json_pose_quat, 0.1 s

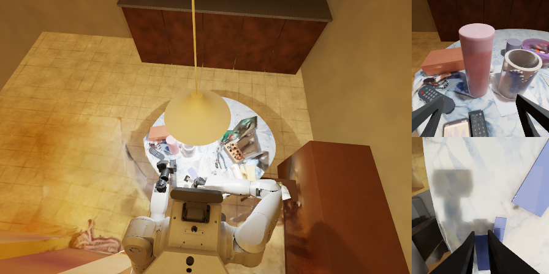R 322 51 39, 8 24 -97, 92 -38 -2, 16. L 455 246 211, 94 -1 -34, -1 -100 0, 89. Camera 59 -26 1480, 43 2 -90, 8 -100 2
{"right": {"position": [0.322, 0.051, 0.039], "rotation": [0.079, -0.826, -0.549, -0.100], "gripper": 0.016}, "left": {"position": [0.455, 0.246, 0.211], "rotation": [0.005, 0.820, -0.004, 0.573], "gripper": 0.089}}

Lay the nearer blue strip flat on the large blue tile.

{"right": {"position": [0.325, 0.051, 0.039], "rotation": [0.083, -0.826, -0.547, -0.104], "gripper": 0.011}}
